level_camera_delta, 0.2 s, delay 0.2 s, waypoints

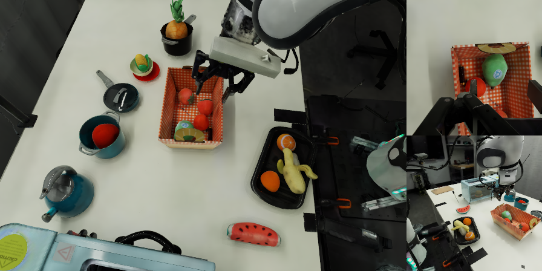R 29 524 384, -31 91 -26, -95 -29 12, 64. Camera 748, 1 89 46, 100 -2 0

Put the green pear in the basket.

R516484503503502498500
